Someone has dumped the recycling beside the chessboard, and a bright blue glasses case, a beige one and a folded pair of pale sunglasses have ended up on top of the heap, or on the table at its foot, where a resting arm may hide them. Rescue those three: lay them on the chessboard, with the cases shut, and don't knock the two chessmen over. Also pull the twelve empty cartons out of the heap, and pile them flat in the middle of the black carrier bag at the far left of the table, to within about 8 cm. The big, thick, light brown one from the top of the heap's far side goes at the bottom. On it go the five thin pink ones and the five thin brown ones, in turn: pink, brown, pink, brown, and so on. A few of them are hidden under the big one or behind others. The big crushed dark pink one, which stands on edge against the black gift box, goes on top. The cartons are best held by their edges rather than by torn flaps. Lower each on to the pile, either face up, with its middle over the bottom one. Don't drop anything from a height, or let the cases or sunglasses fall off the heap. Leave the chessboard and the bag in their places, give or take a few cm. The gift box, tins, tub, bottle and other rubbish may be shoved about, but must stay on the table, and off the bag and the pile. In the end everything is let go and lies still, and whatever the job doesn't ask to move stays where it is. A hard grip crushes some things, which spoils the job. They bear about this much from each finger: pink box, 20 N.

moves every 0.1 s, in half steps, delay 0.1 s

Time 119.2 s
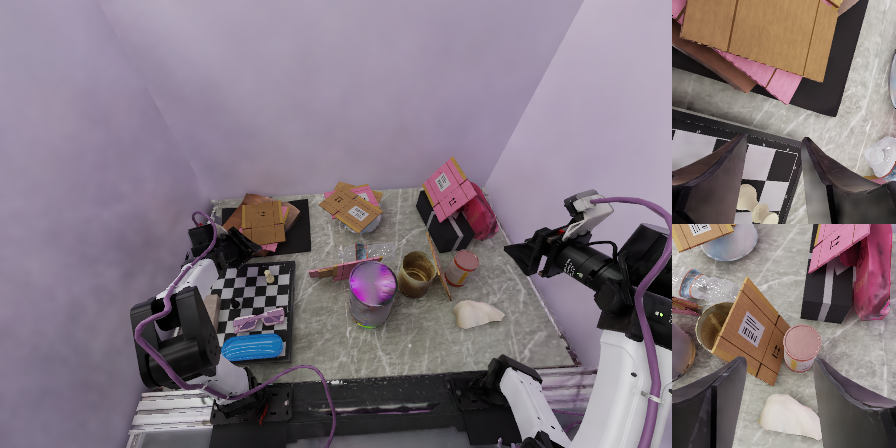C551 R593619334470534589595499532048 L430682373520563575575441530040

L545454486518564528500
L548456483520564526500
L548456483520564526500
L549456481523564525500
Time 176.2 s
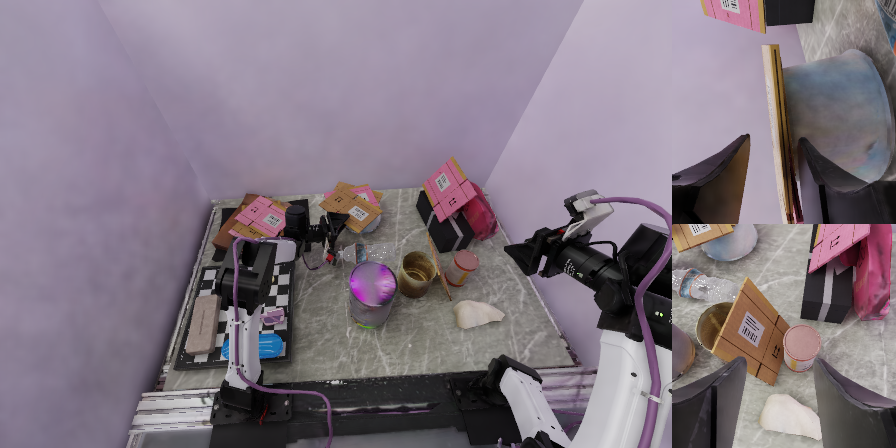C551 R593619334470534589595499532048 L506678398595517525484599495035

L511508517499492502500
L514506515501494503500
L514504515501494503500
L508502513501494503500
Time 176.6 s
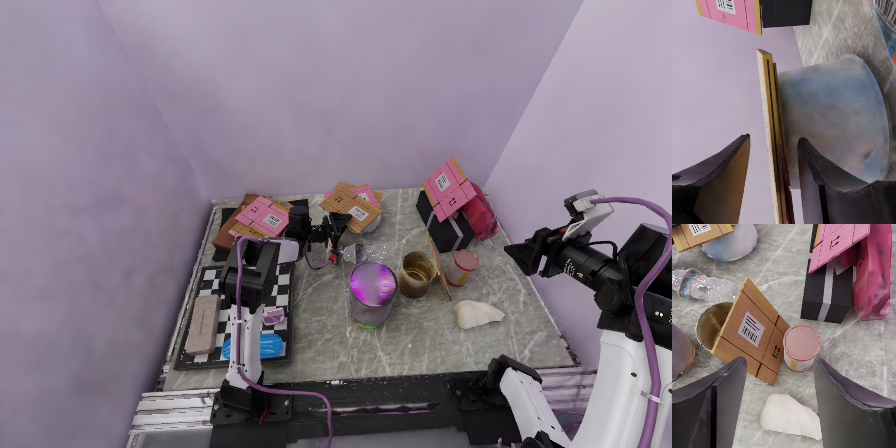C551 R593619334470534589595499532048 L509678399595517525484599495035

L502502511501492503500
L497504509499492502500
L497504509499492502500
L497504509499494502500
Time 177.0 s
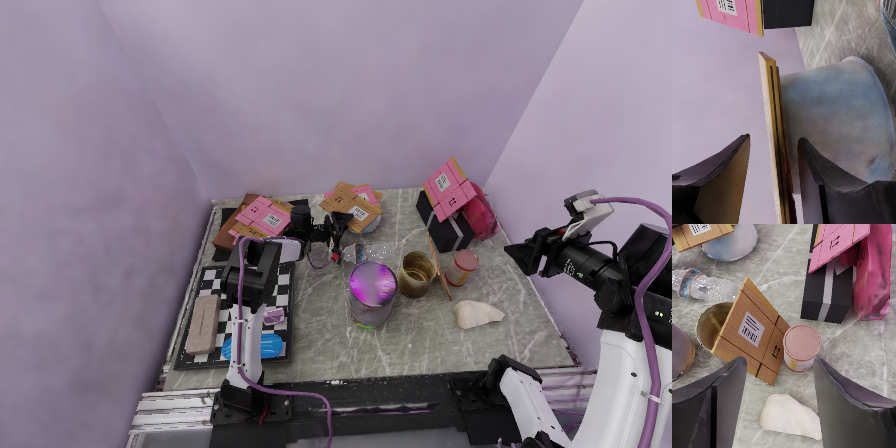C551 R593619334470534589595499532048 L509678399595517525484599495035

L497506509501494503500
L497504508501494503500
L498504506
hold
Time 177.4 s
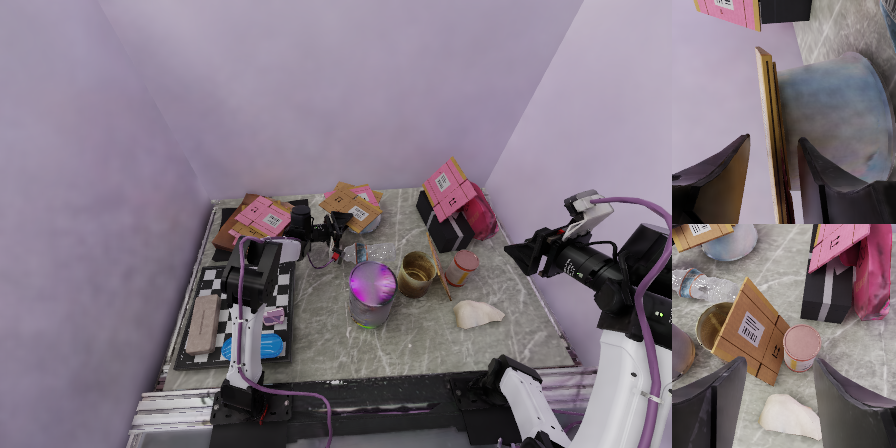C551 R593619334470534589595499532048 L509679400594518528483598494035

hold
L500494500500500500466
L501490498500500500466
L501486498500502500478
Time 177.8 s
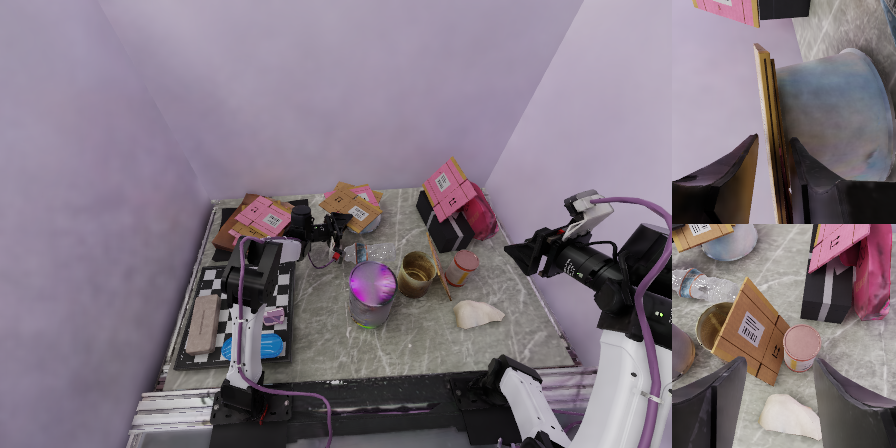C551 R593619334470534589595499532048 L510675401595515528485599500005

L498504493489500502500
L499504491486500504500
L498500493486498504500
L498494493486498504496
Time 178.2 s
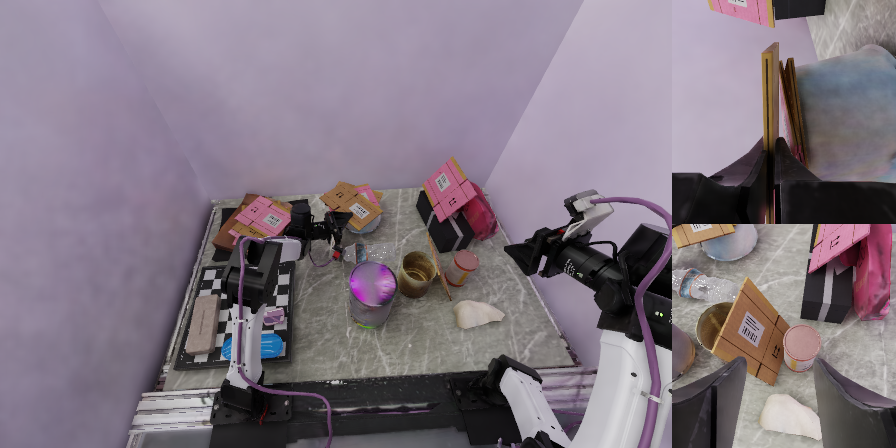C551 R593619334470534589595499532048 L510675402595515528484599500005

L498492493488498504496
L499492491489500502496
L499492491489500502496
L499492491490500503496
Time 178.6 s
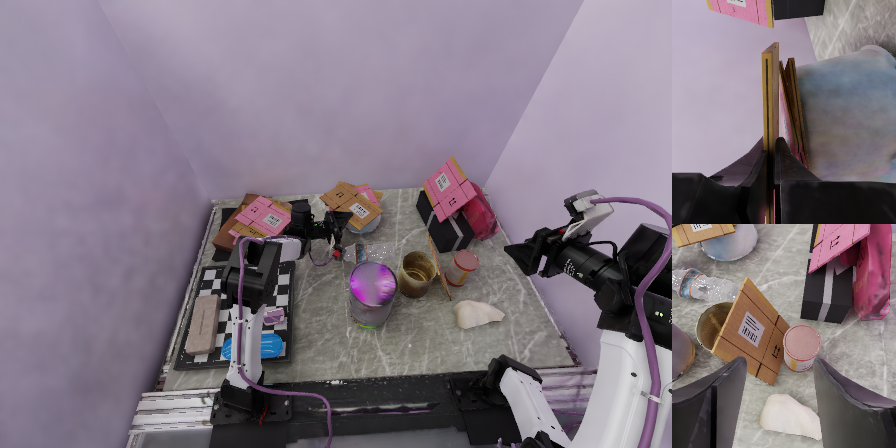C551 R593619334470534589595499532048 L510675402595515528484599499005

L498492493490498503496
L496492492490498503496
L497494490490498503496
L497494490491500501496
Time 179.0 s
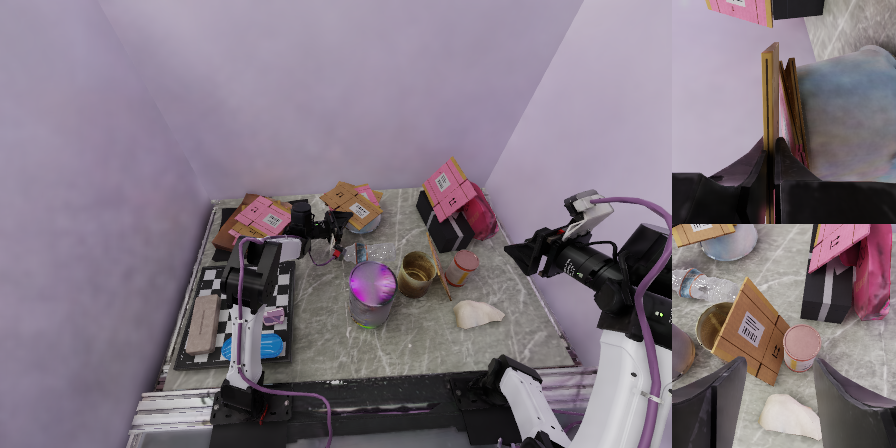C551 R593619334470534589595499532048 L510675401594517529483599497005

L498496493493500502496
L498498495
hold
hold
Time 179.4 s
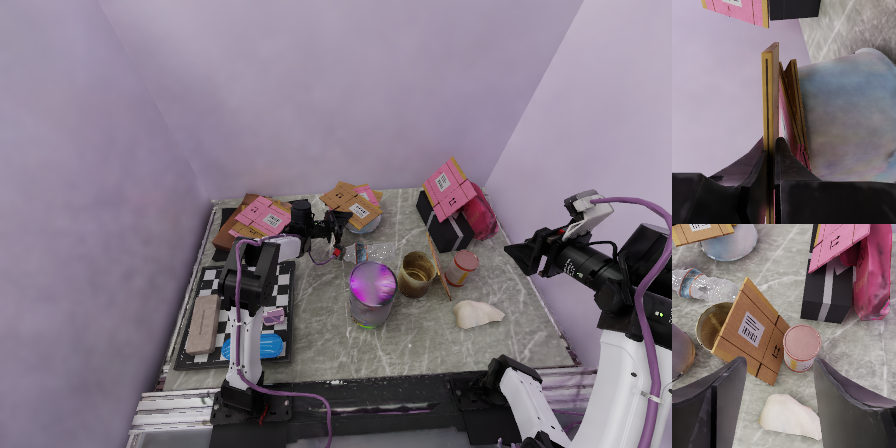C551 R593619334470534589595499532048 L510674401594518528483598494005

hold
L500488500
L500474500
L498450499
L497428501
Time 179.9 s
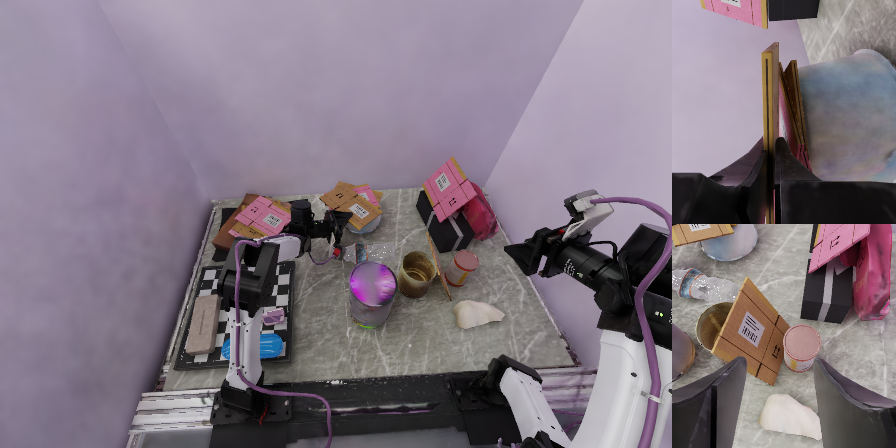C551 R593619334470534589595499532048 L509674400594520528482598492005

L478414507502488501496
L460404516502476501496
L440416521499462502496
L423440526497452503496
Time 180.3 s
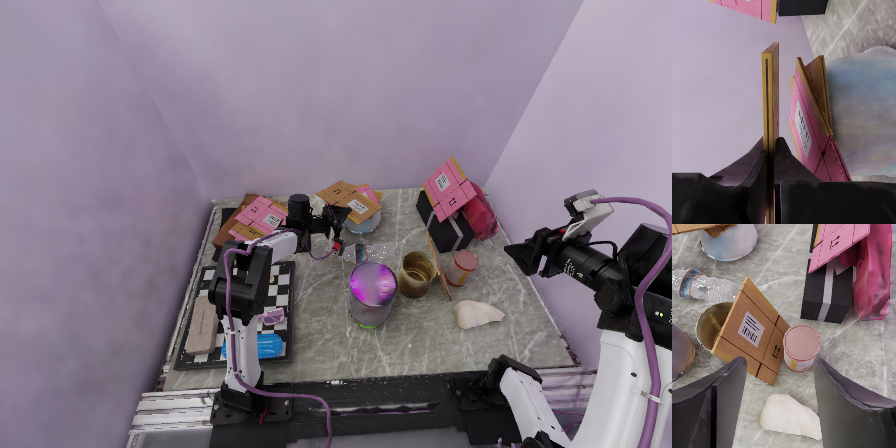C551 R593619334470534589595499532048 L507662400592521534482598489005

L405472528490446503496
L398496530486442504496
L398502530486440504496
L398496530489440502496
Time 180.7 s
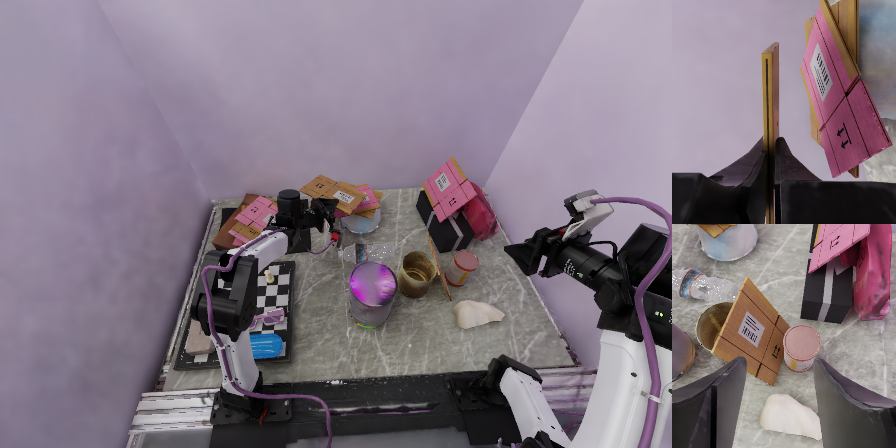C551 R593619334470534589595499532048 L495659402580526554483596478005

L399488528493440502496
L396486529494440500496
L394492528496438499496
L393498528496438499496
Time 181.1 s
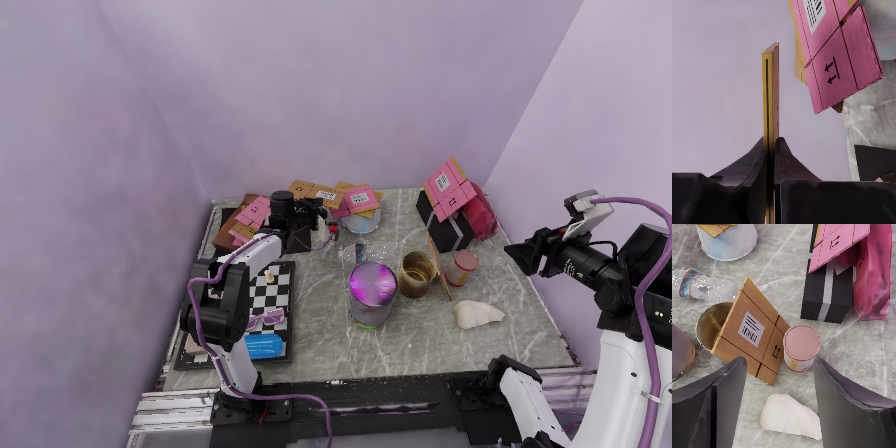C551 R593619334470534589595499532048 L483658405563531571489594469005

L393502526497438497496
L393502526499436496496
L391502525502436494496
L391502525506436496496
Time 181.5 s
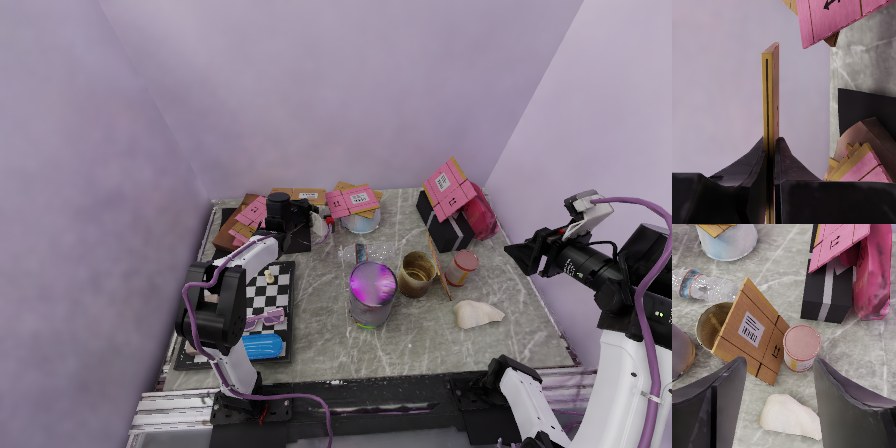C551 R593619334470534589595499532048 L470661407541536583498592461005

L389500525508436494496
L389500526510436495496
L388506528513436494496
L390516529513436494496
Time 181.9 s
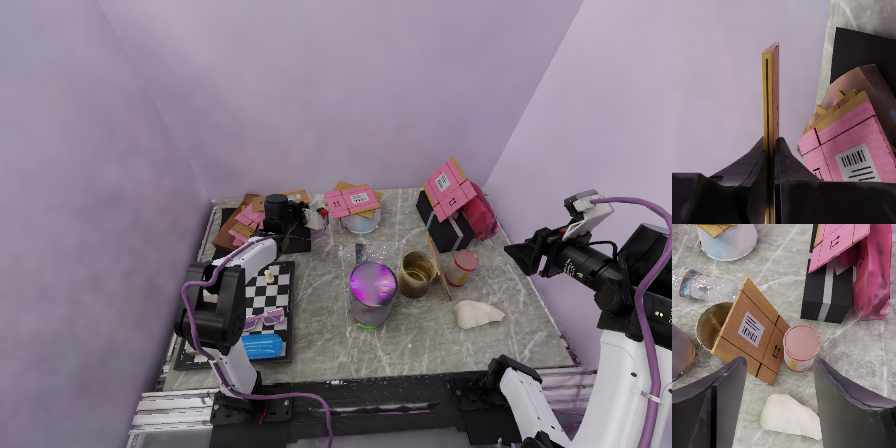C551 R593619334470534589595499532048 L457662408518537591509591461005

L396528529515438495496
L401536529512440496496
L419540526514452496496
L436536526516464497496
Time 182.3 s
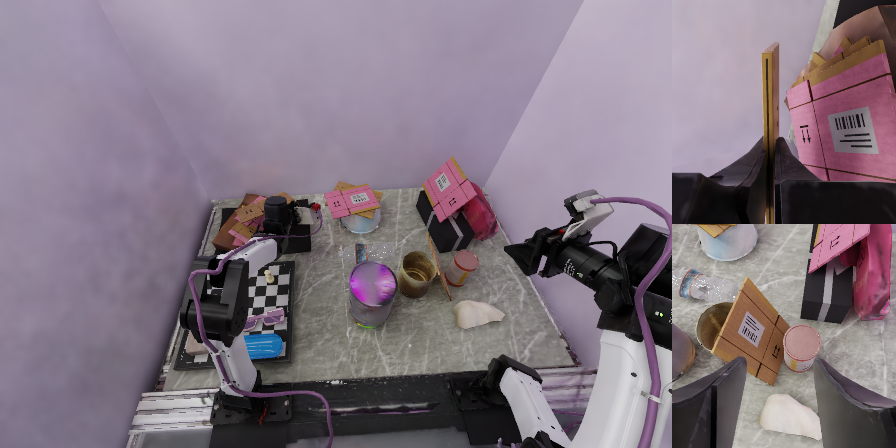C551 R593619334470534589595499532048 L445670409494539592520591463005

L455518526520476498496
L469516523520484498496
L478516520518488498496
L483520517515492499496
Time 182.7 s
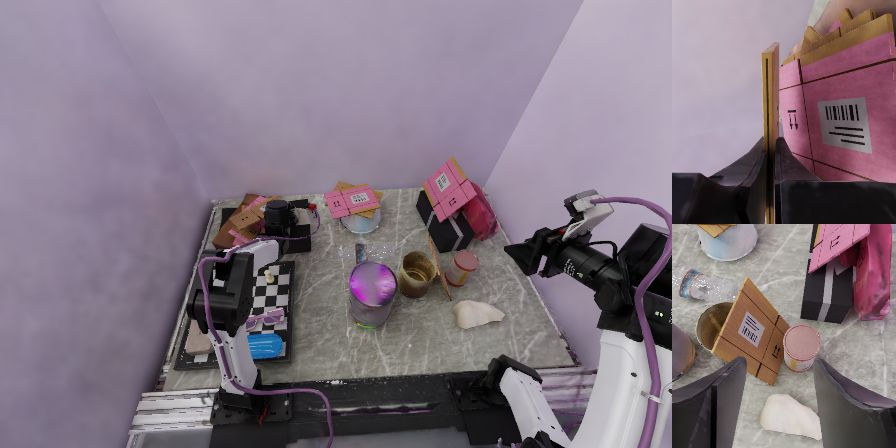C551 R593619334470534589595499532048 L441673411487536592523592467005

L483528513513492500496
L485524512511494500496
L486522510511494500496
L486520510511494500496
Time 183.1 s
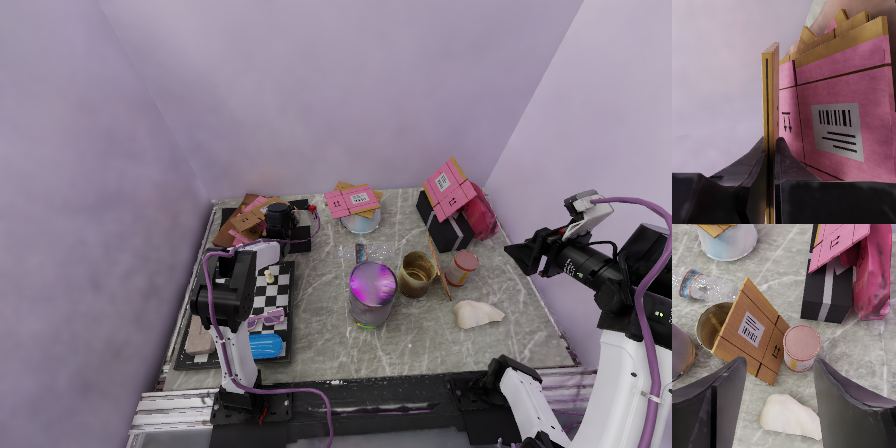C551 R593619334470534589595499532048 L441677411486536592523592468005

L486522510511494500496
L486528510511494500496
L486524510510494501496
L486516510510494501496
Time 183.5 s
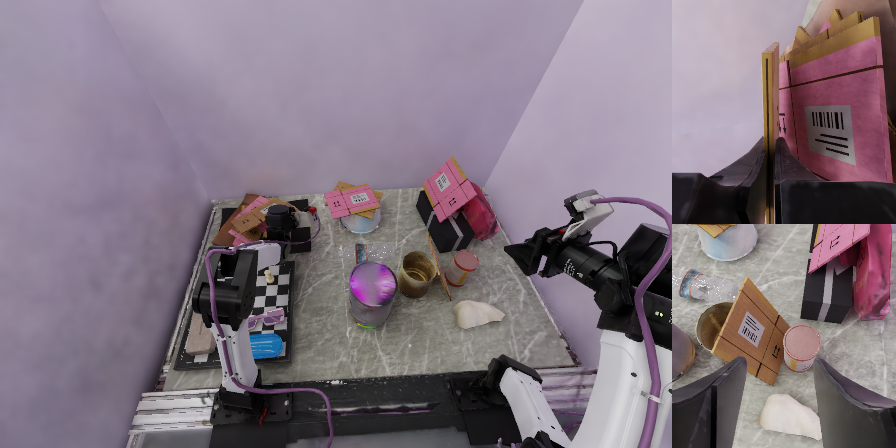C551 R593619334470534589595499532048 L440679411486535593523592468005

L486508510511496500496
L488506509511496500496
L488508509508496501496
L488508509508496501496
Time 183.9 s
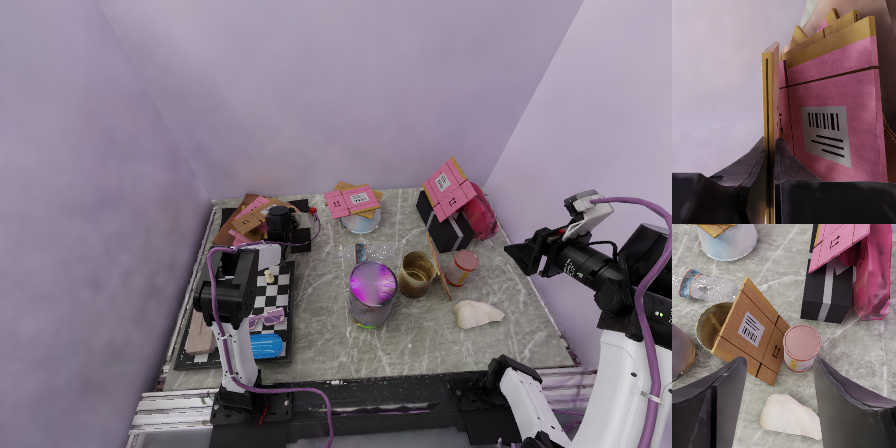C551 R593619334470534589595499532048 L440679411486534593524592470005

L488508509508496501496
L490504505506496500496
L492504504
L496504501
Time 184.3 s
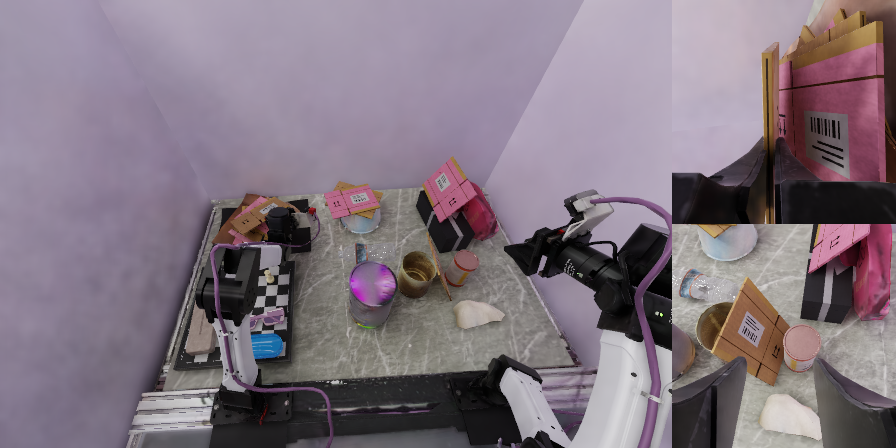C551 R593619334470534589595499532048 L439680413484531594524593474005

L498504499
L501504498
L501504498
L501504498
L501504498
L501504498
L501504498
L501504498
L501504498
L501504498498500499536
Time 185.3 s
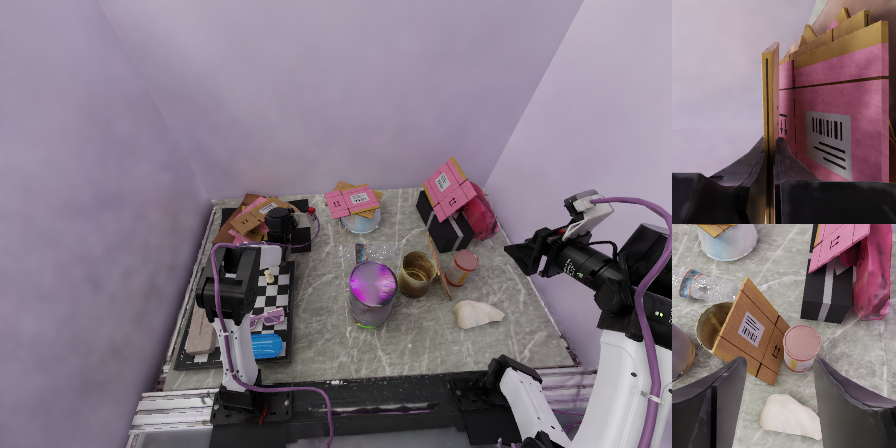C551 R593619334470534589595499532048 L439680413484530594524594474005

L501504498498500499536
L501502498498500499532
L499496502
L501492503
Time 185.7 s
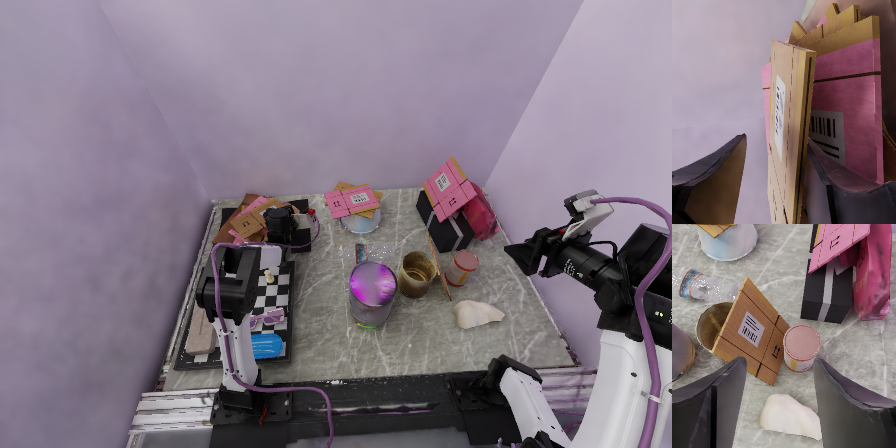C551 R593619334470534589595499532048 L439681412484532593524593472040

L501490504
L501490504
L500492506496504505500
L500494506489506507500
L500498511476510513500
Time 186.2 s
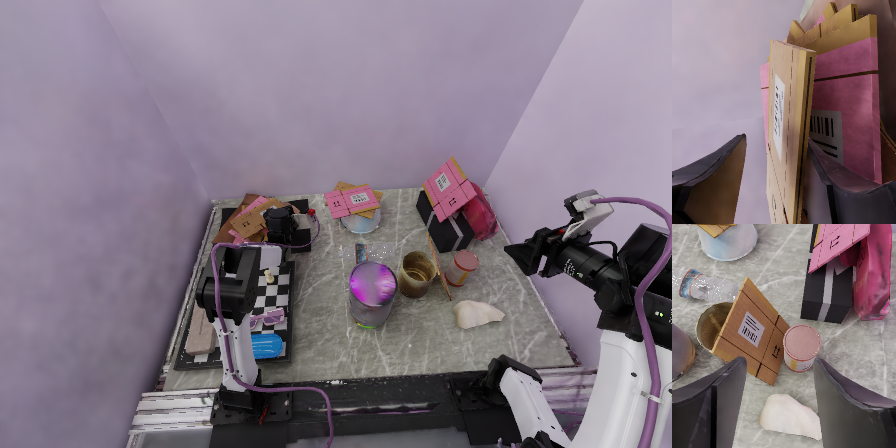C551 R593619334470534589595499532048 L438683411483534592524592470040

L503492516468514518500
L506482513467516520500
L510482501467516520500
L516484467473516516500
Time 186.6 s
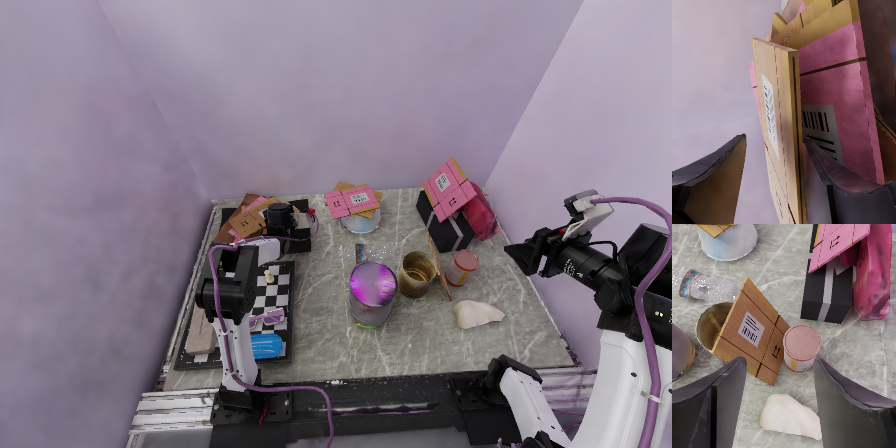C551 R593619334470534589595499532048 L437684412483547587516588456040

L522472444481514510500
L536448434494520504500
L551436429501526498500
L573422449510538495500
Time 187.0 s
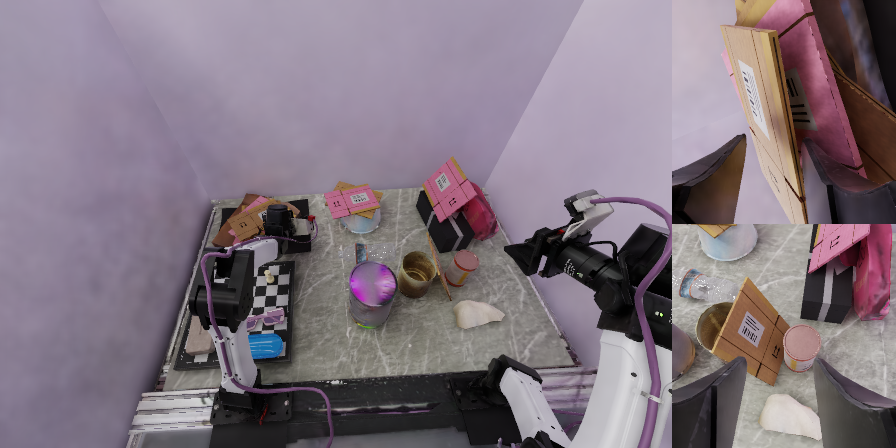C551 R593619334470534589595499532048 L438683403484554582511584447040

L590416466514550490500
L598418480517558489500
L602424483519562490500
L605432486520562490500
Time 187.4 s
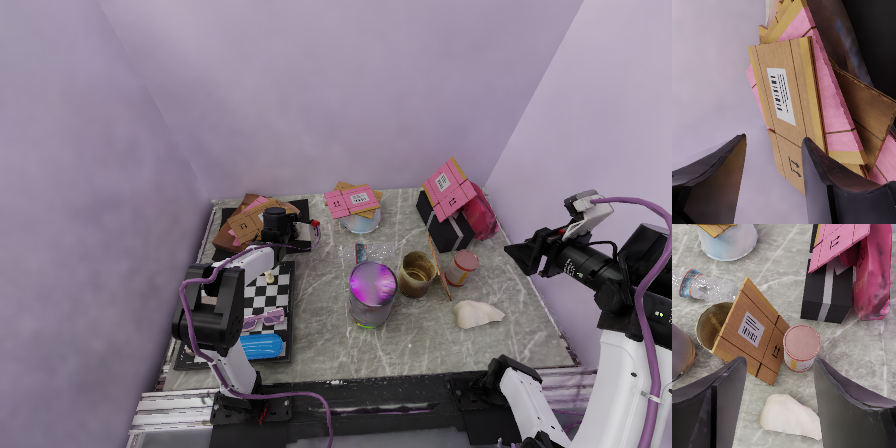C551 R593619334470534589595499532048 L447675398503551586506586449040

L608438489524564492500
L610444496527566490500
L610446501531566492500
L610454507533566490500
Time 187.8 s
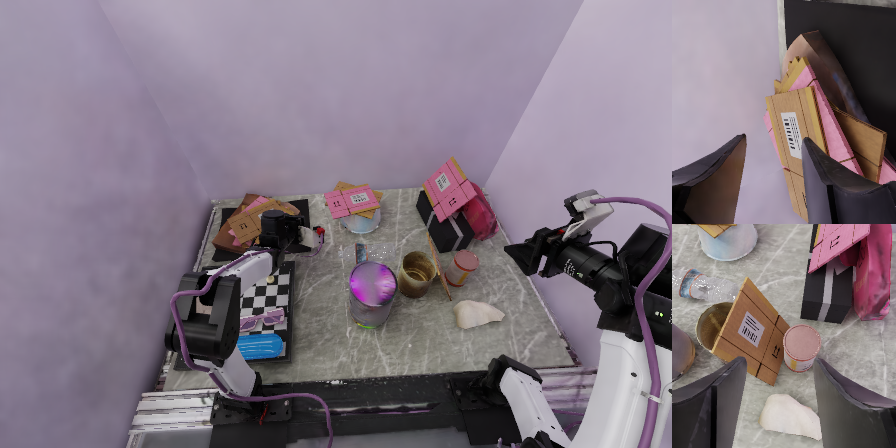C551 R593619334470534589595499532048 L458672397526546585498588453040

L611464510535566491500
L614484515535566491500
L614510515532566494500
L591508507527552497500
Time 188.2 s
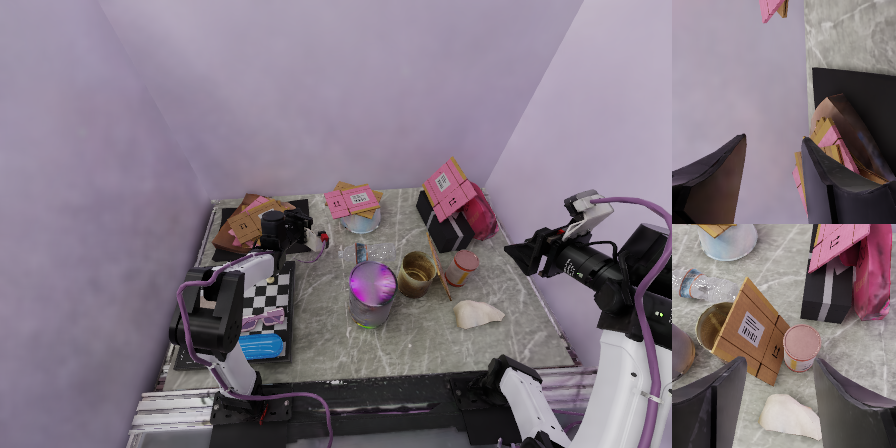C551 R593619334470534589595499532048 L470672400549534580492593465040

L585500505527548497500
L579484505529542495500
L576486506529540495500
L570490506527536497500
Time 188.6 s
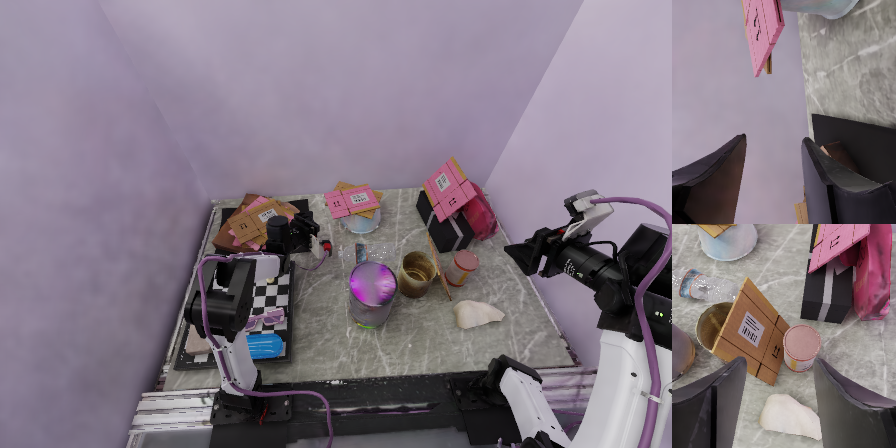C551 R593619334470534589595499532048 L478678401562529573489595472040

L563482508524534498500
L556468509526530499500
L552460510526526499500
L549464507524524498500
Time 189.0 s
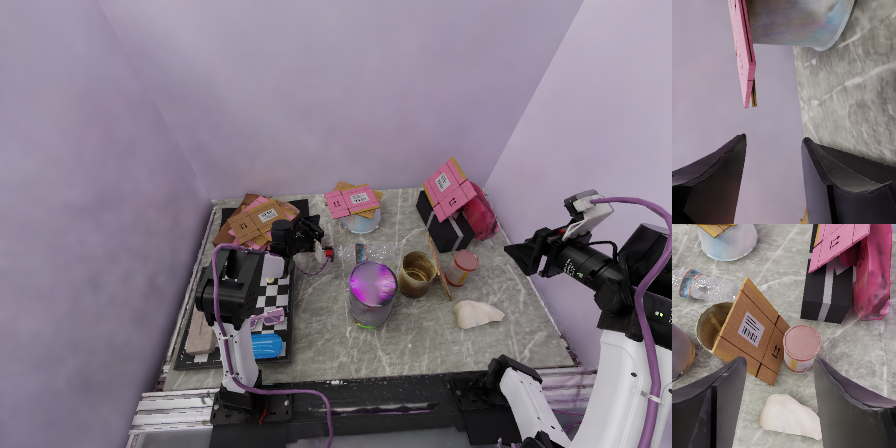C551 R593619334470534589595499532048 L482681402568525569487597477040

L547472504520524497500
L545476505520524498500
L543476505518522498500
L537472503518518498500
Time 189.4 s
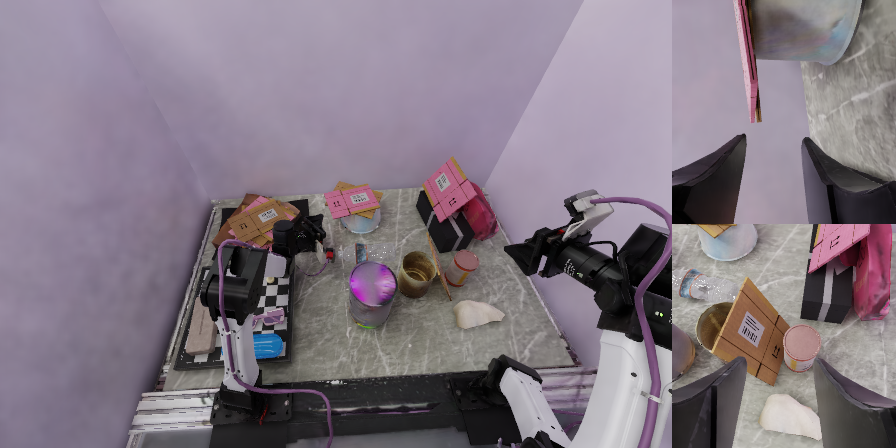C551 R593619334470534589595499532048 L485682403572523566487597481040

L534468501515516499500
L531468502515514499500
L529468502513512498500
L529470502513512498500
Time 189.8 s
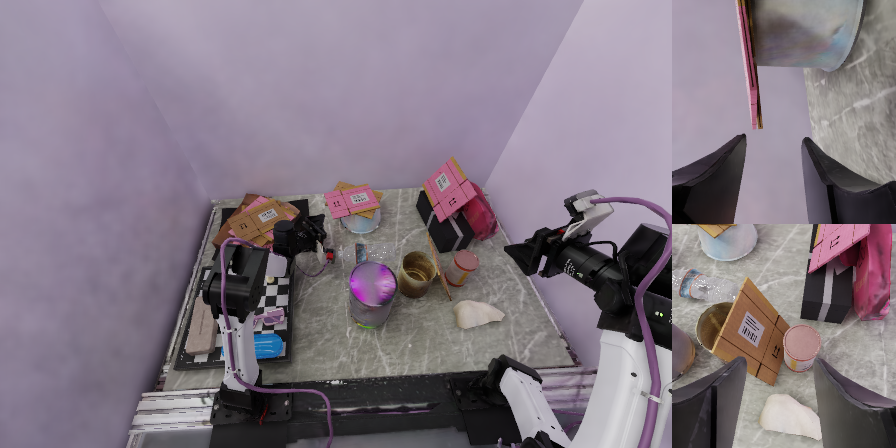C551 R593619334470534589595499532048 L485682403573521565487598483040

L527472501511512500500
L523476502511510500500
L515484501506508500500
L507494498
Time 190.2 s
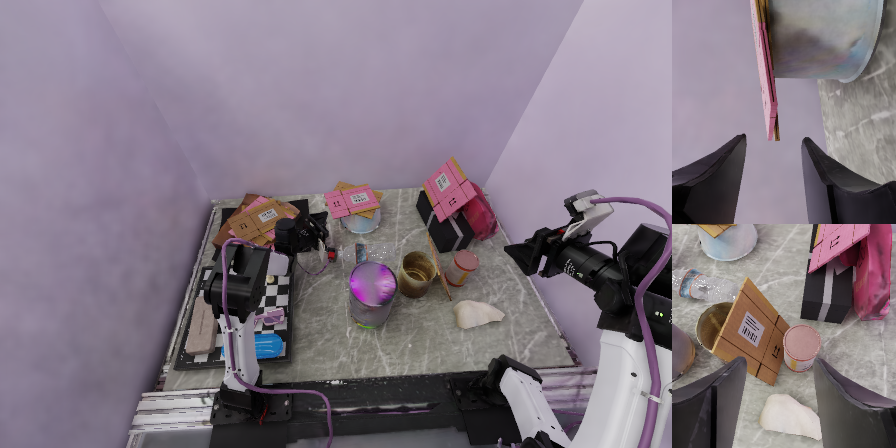C551 R593619334470534589595499532048 L489678403576518562487598489040

L501502498
L498504499
L497504501
L497504501
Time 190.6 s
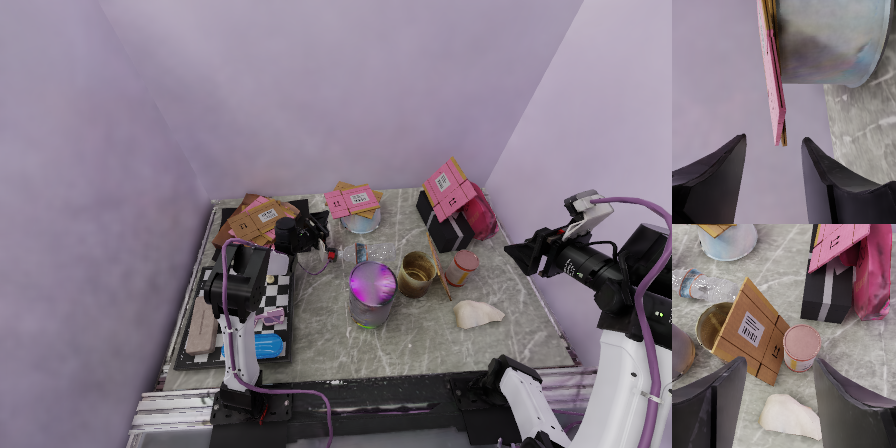C551 R593619334470534589595499532048 L489678403577517561486599489040

L497504501
L497504501
L497504501
L497504501
L497504501
hold
L511504510500498500494
L523506519500498500494
L523506519498498499495
L526508518
L522506516
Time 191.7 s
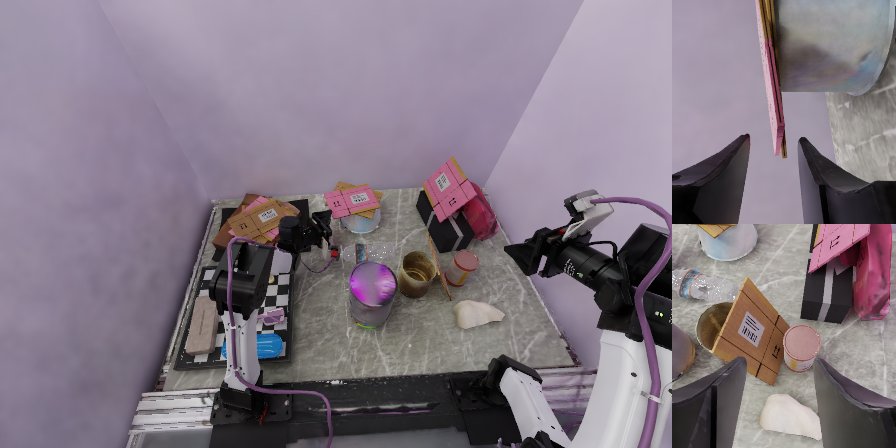C551 R593619334470534589595499532048 L493678405578517560486599490035

L519506519
L512508515496496499500
L511510510496496499500
L509510510496496499500
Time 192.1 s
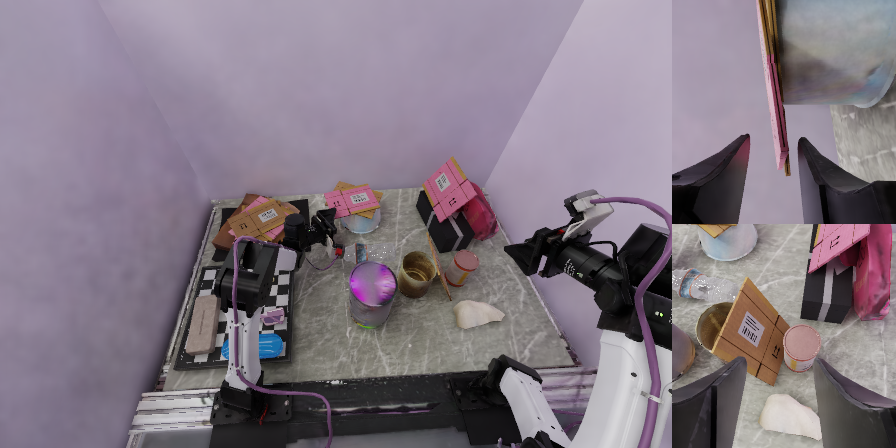C551 R593619334470534589595499532048 L496679407578517560486599491035

L511508512496494499500
L514506514496496499500
L514504514496496499500
L509504510496496499500
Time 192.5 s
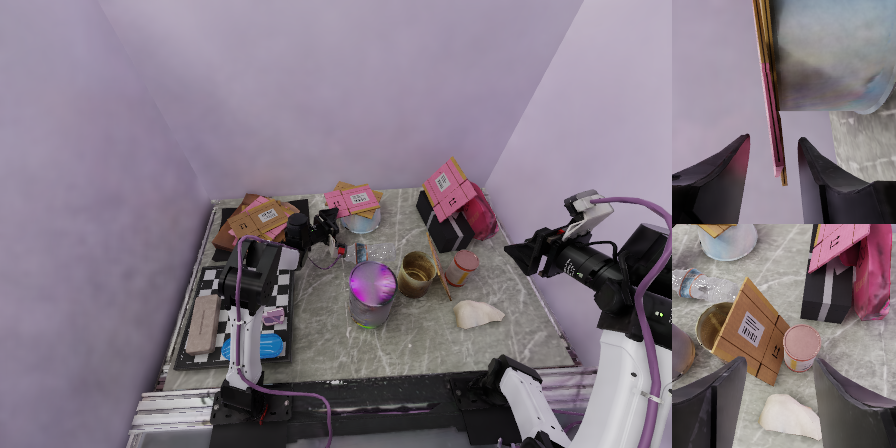C551 R593619334470534589595499532048 L498679409578516561486599491035

L504506508494496498500
L499506502494496498500
L499506504494496498500
L499504502496496499500
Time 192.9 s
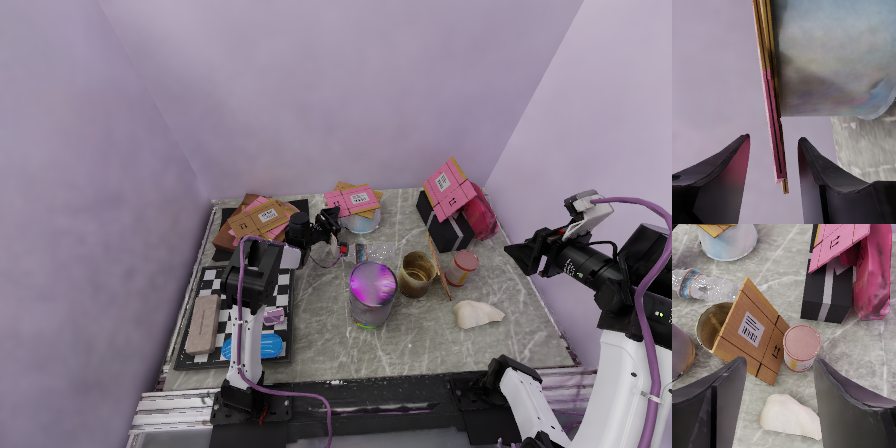C551 R593619334470534589595499532048 L499679409578517561486599491035

L499504502496496499500
hold
L499496502498498499466
L500488500498498499466
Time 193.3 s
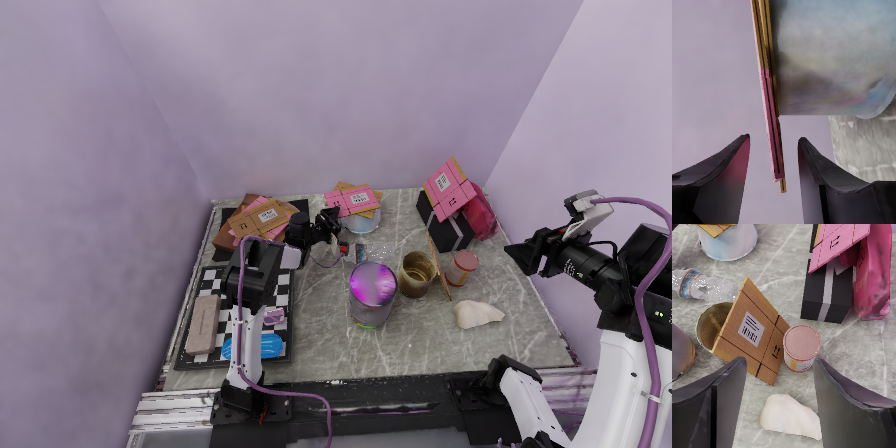C551 R593619334470534589595499532048 L498680410577517562487599489024

L502478501500500500477
L501490496493500502495
L501492492489500502500
L501486492489500502500
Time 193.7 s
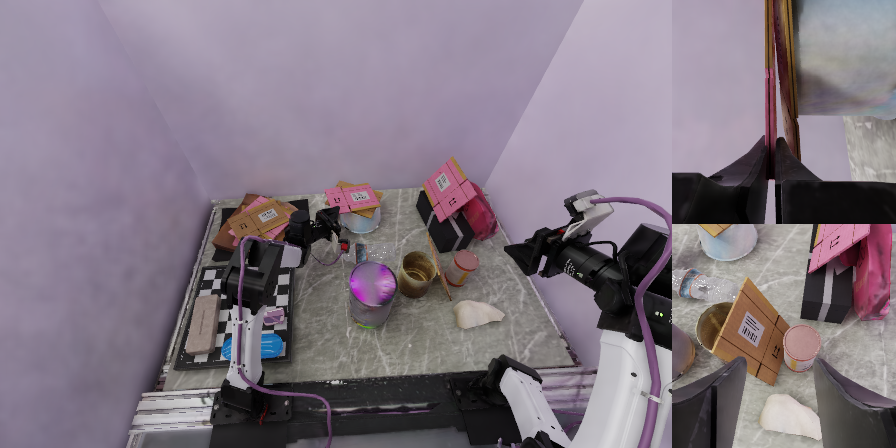C551 R593619334470534589595499532048 L499676411577514562488599493005

L499480491490500503496
L501476492491500501496
L499478491493500502496
L499480491
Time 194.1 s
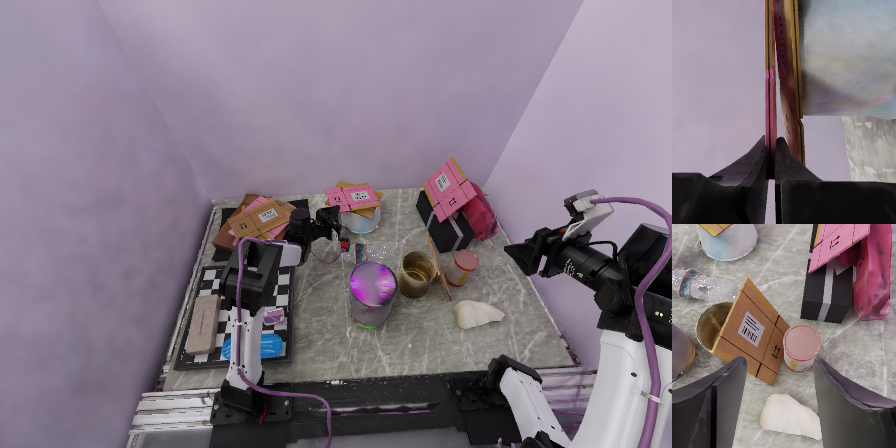C551 R593619334470534589595499532048 L499675411577516562487599491005

L499482491
L499482491
L499482491
L499484491
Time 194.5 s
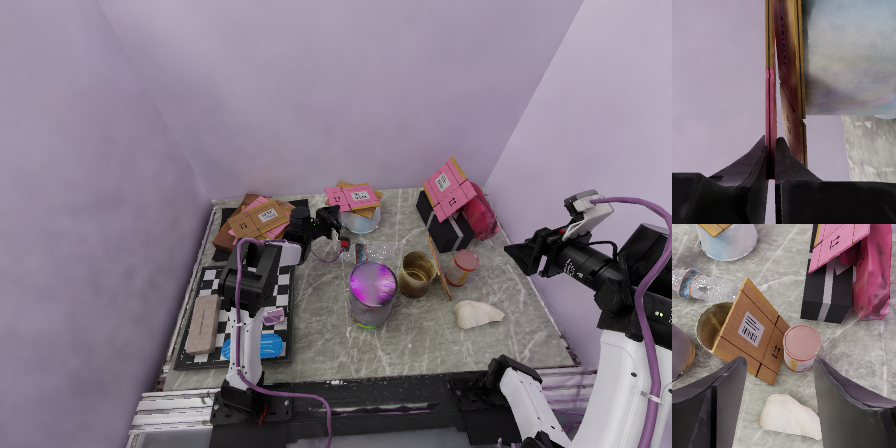C551 R593619334470534589595499532048 L499674411577517562487599489005

L500490494
L499494496
hold
hold
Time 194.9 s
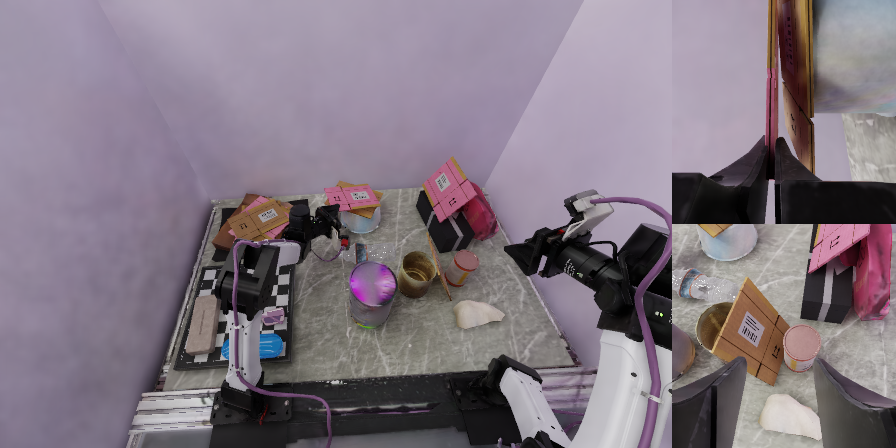C551 R593619334470534589595499532048 L499673410576518562486598488005

L501486498
L500472500
L498452499
L496432499
L478420496502488501496
L460412499504476501496
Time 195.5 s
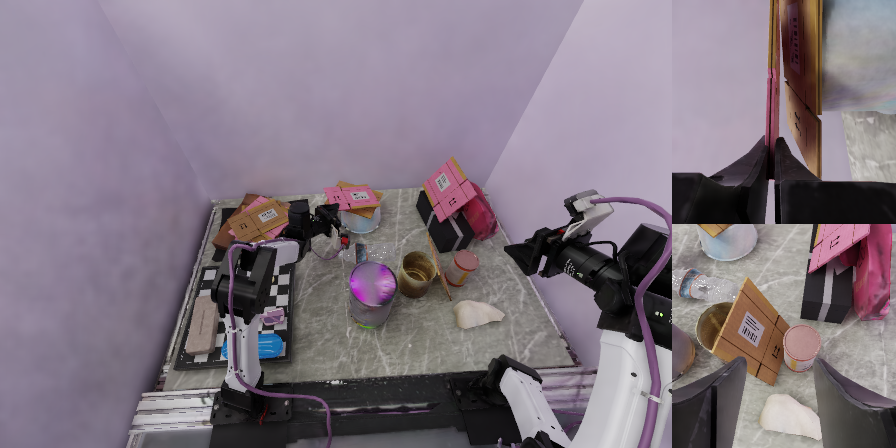C551 R593619334470534589595499532048 L498669409576521562485598484005

L436424494504462501496
L417450490501454503496
L406486484494448504496
L399504485492444506496
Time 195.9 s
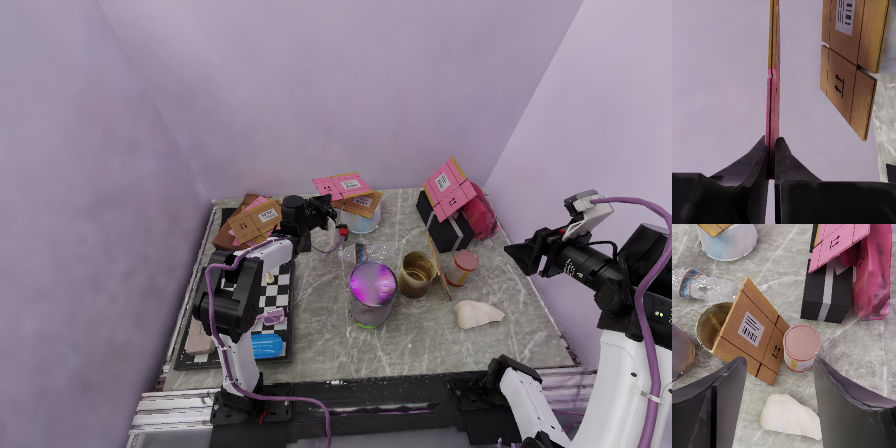C551 R593619334470534589595499532048 L490657406564521574487598484005

L399506485492442506496
L397498485496440505496
L398492487499440504496
L398492487501440504496
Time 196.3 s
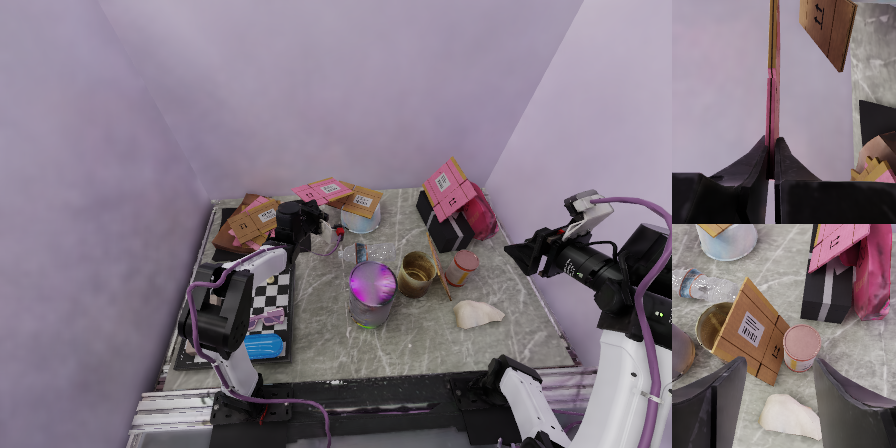C551 R593619334470534589595499532048 L477658403542527587489596475005

L400498490501440504496
L400504488502440507496
L403508491502438507496
L405510492504438508496
